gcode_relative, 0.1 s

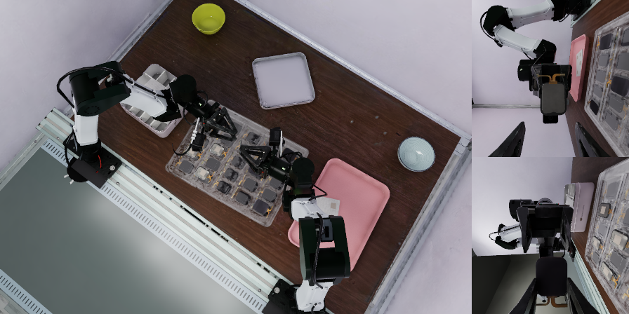R 253 -14 154, -12 99 -3, -2 -3 -100, 33. L 274 40 158, -7 -100 -2, -3 2 -100, 56. Camera -17 -179 1175, 23 16 -96, 58 -81 0

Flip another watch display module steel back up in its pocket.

T1 G91 G1 X0.0 Y-0.1 Z0.3 A0.0 B0.0 C0.0 S22.8
T2 G91 G1 X-0.4 Y-2.4 Z-0.5
